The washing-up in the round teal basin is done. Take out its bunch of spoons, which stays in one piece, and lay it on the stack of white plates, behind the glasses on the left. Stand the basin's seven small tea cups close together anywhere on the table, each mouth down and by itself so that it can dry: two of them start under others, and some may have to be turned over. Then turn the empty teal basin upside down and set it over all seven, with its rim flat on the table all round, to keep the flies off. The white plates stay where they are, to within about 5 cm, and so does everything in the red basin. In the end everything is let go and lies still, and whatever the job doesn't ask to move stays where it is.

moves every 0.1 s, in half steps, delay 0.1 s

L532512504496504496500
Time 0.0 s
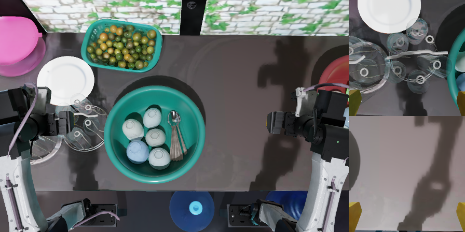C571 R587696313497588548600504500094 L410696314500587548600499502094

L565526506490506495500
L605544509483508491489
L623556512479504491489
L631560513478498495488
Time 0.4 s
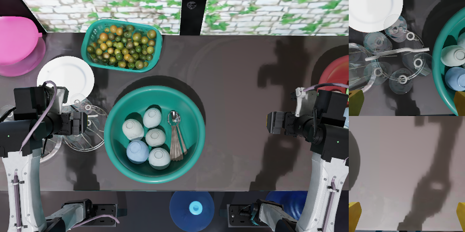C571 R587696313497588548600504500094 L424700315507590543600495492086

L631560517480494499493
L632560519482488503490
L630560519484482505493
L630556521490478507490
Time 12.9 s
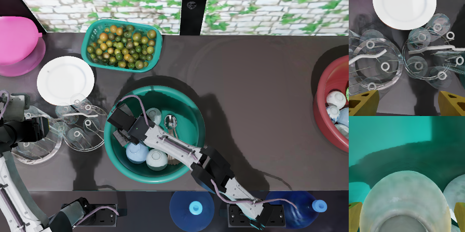C571 R458759325475591532579500561089 L397697310500587550600497504058

hold
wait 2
R500502500500500500460
R500502500500500500460
R502502500502500500460
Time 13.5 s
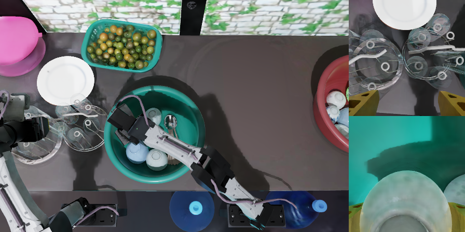C571 R458759325475591532579500561071 L397697310500587550600497504058

R502502502502500500460
R502502502500500498460
R498482502
R494462506
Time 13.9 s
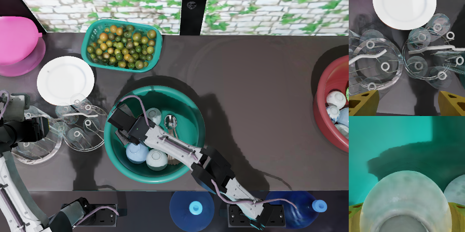C571 R458759325475591532579500561071 L397697310500587550600497504058

R489426511504502504490
R481404517507502508490
R509404521504504506490
R532408528507508508490
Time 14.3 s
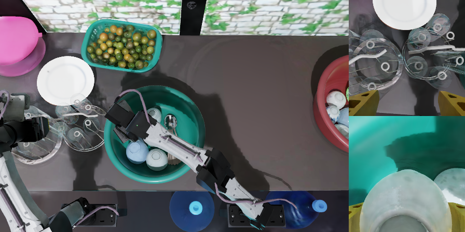C571 R459745324475591532579500561071 L397697310500587550600497504058

R577424537502514502490
R611406549502520500490
R642404563504526504490
R649420566506530506490
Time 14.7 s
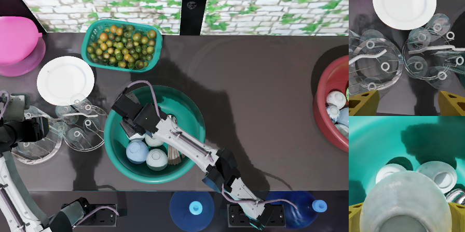C571 R471734328478592533583500556071 L397697310500587550600497504058

R652456562504530502490
R652482560502532500490
R654498560502532498490
R656500562502534500490
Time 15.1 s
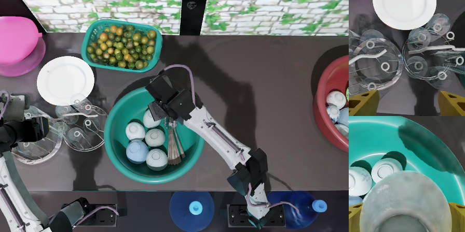C571 R496726338483591538592501539071 L397697310500587550600497504058

R656496562504536500490
R656492560504536500490
R654496558506536500490
R652504558506536498490
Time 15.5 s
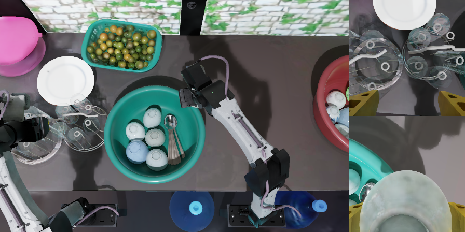C571 R523727347492591541598501517071 L397697310500587550600497504058

R650524554504534498490
R648542552502534496490
R646560548502532496490
R639570547502532496490
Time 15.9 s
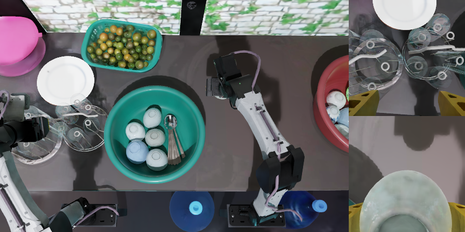C571 R548731357501590544600501496071 L397697310500587550600497504058

R617584538500526494490
R596598530496520494490
R561622518492510495490
R536640506488504495490
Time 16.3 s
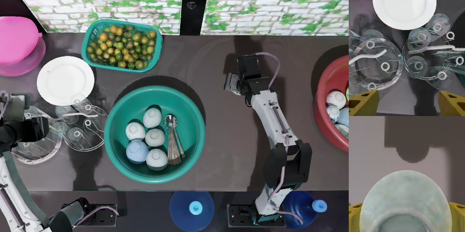C571 R566740364507587549598503480071 L397697310500587550600497504058

R520634497486500495490
R514616495488500495490
R514590497492500495490
R514572497492500497490
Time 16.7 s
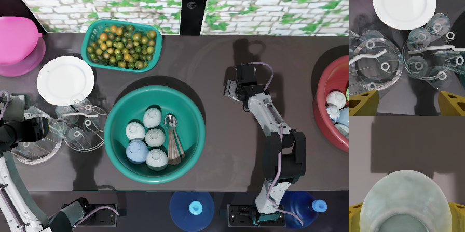C571 R568757364508588547598502479071 L397697310500587550600497504058

R514560497492500497490
R514552497492500497490
R514546497492500497490
R514540497492500497490
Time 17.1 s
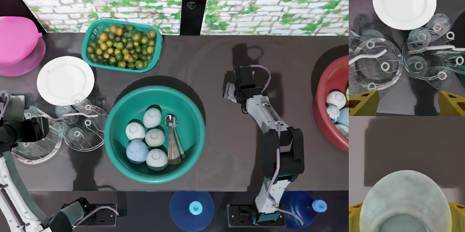C571 R568761364508588546598502479071 L397697310500587550600497504058

R514536499494500496490
R514536499494500496490
R516536497492500497490
R514536497492500497490
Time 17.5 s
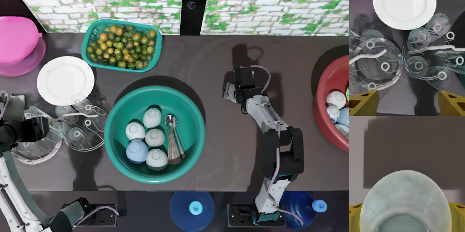C571 R568762364508588546598502479071 L397697310500587550600497504058

R514530497494500496490
R508514499
R506502502
R502500502
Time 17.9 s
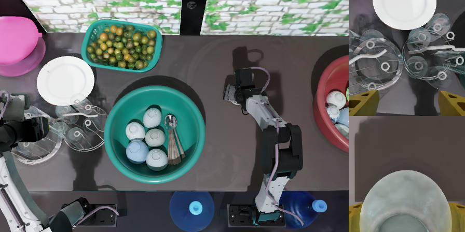C571 R569766363509590543598500479071 L397697310500587550600497504058

hold
hold
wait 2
R500500500500500500523
R500500500500500500523
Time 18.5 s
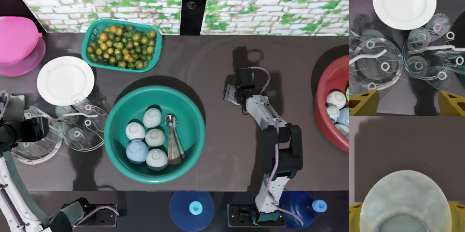C571 R569766364510589544598500479073 L397697310500587550600497504058

R500500500500500500519
hold
hold
hold
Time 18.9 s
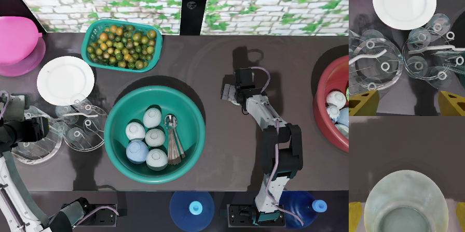C571 R570766364510589544598499479093 L397697310500587550600497504058

R500482502
R500466504
R498430506
R495388520508500501500
R475360518513504507500
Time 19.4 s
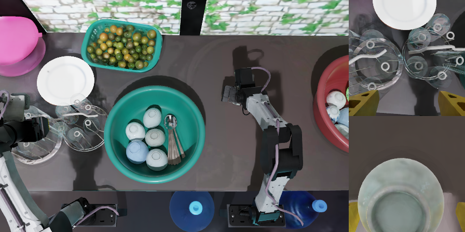C571 R570765361511592537598497479093 L397697310500587550600497504058

R456342509515506511500
R421342487515512519500
R384350474516516527500
R361366455510520533500
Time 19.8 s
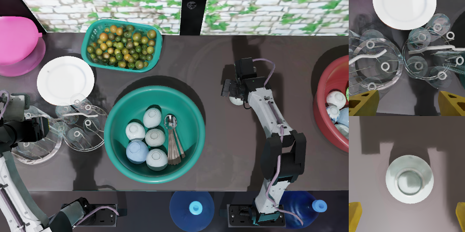C571 R565749358509593535597499477093 L397697310500587550600497504058

R354376448507526538500
R352396442503528538500
R348410440501528538500
R343430432498528536500
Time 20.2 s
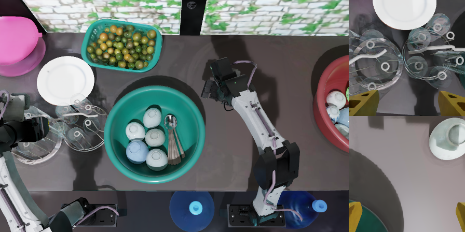C571 R543737348501595531595509469093 L397697310500587550600497504058

R341444428494528534500
R343460422490528531500
R343472424486528529500
R347494424480530523500
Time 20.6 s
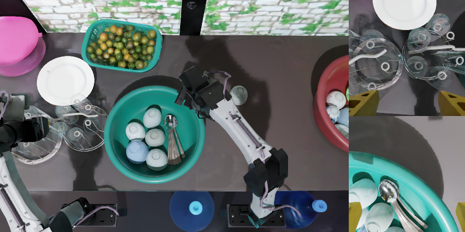C571 R518731336492596527590519461093 L397697310500587550600497504058

R351508424477532520500
R363534429477536518500
R373554434477540518500
R400574446479538513500
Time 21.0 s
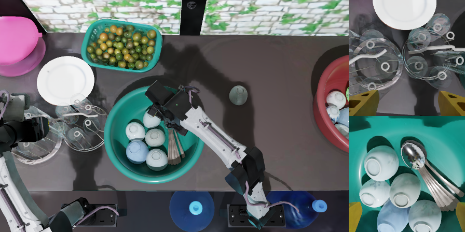C571 R495736324488598518583519448093 L397697310500587550600497504058

R417582459485536511500
R450572471489526509500
R478572473488518503500
R493548478490510499500
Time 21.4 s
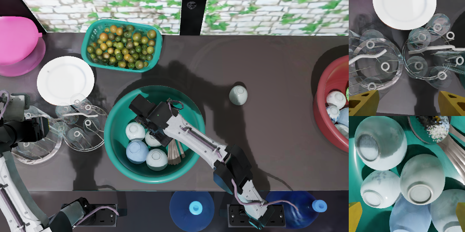C571 R483749320485598515574521436093 L397697310500587550600497504058

R497528480492506499500
R495512484
R495508484
R493506484
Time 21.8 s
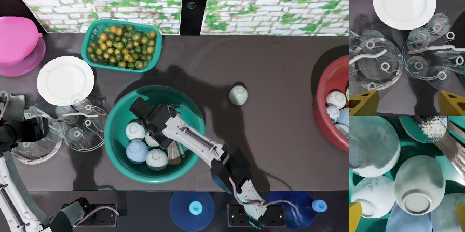C571 R484753319486598514572520433093 L397697310500587550600497504058

R493506484
R493504486
R495504488
R498502494
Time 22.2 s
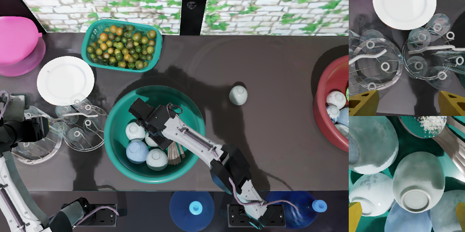C571 R483753318485598512571519433093 L397697310500587550600497504058

hold
hold
hold
R502516500494494500493
R502532498490490501493
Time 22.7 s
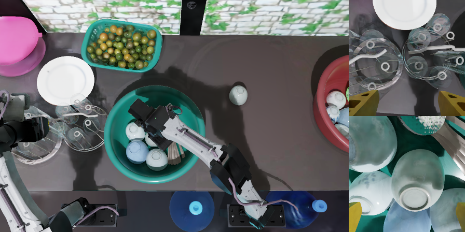C571 R483754317485598512571519433091 L397697310500587550600497504058

R502554500488490499500
R504568500490490499500
R506562504494494498500
R508550505
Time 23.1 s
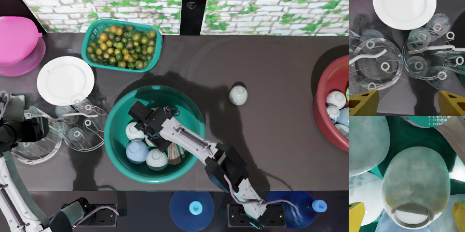C571 R481762315485599506574515435087 L397697310500587550600497504058

R509526509
R509512509
R509504509
R509504511
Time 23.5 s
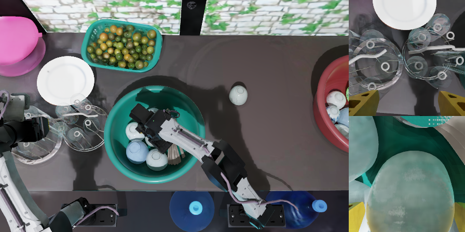C571 R481766315485599505574514435087 L397697310500587550600497504058

R509502511
R507502512
R507502510
R502502506
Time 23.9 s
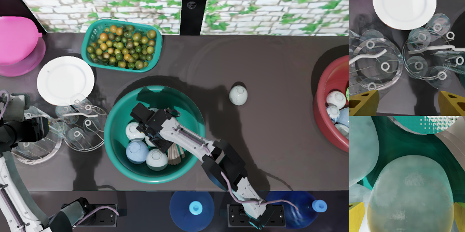C571 R482766316485599505575514435087 L397697310500587550600497504058

hold
hold
hold
hold
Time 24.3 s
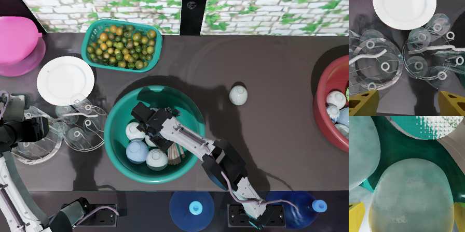C571 R482767316485599505575514435087 L397697310500587550600497504058

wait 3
R500498500500500502460
R500498500500500502460
R502498500500500500460
R502498498500500500460
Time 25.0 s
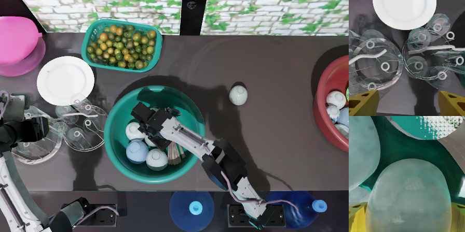C571 R482767316485599505575515435072 L397697310500587550600497504058

R502498500500500500460
R498480502
R496460504
R493424509
R485390517506500506490
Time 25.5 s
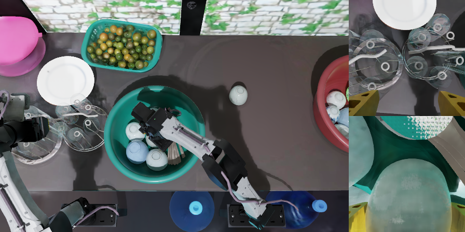C571 R484765315488599502575511435072 L397697310500587550600497504058

R494362524509496509490
R514354523509494509490
R544352527509488509490
R564348530511484509490
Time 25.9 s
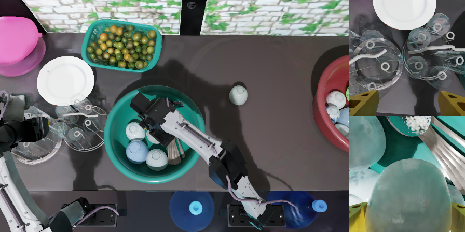C571 R487750316490600500576507436072 L397697310500587550600497504058

R588358534513484511490 L532510504498502496500
R599364538517484515490 L565520506493504492500
R621392538517488513490 L607536509487506489500
R640424531513492509490 L627546508483504487500
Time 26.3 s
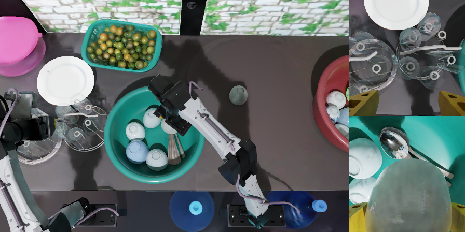C571 R503735323490599500579508439073 L404698312505588547600495499058

R650454528508494503490 L637552507481502491500
R646466532508496503490 L635554507482498493500
R642470531508496505490 L633554507482494497500
R642470531510498505490 L629558511480490499500
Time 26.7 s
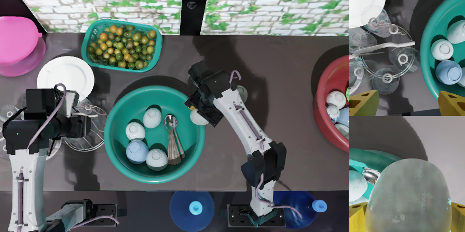C571 R530732329490600499576507436073 L430705314514591539599490487058

R636484529512496505490 L629566515480486503500
R630500529512496505490 L629568515482482505500
R620526524510494503490 L627562518486478507500
R614542523508492503490 L628556520493474509500
